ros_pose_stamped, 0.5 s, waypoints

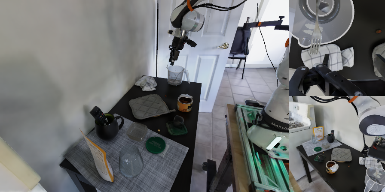R 515 -355 187, 24 15 -96, -38 92 5, 73. Camera 309 569 530, 34 -76 -55, -92 -39 -3
pose: {position: {x: 0.5150, y: -0.3554, z: 0.1867}, orientation: {x: -0.187, y: 0.972, z: 0.052, w: 0.132}}
gripper: {position: 0.0734}

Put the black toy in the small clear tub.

pose: {position: {x: 0.4842, y: -0.1163, z: 0.1528}, orientation: {x: -0.189, y: 0.978, z: 0.033, w: 0.086}}
gripper: {position: 0.0737}
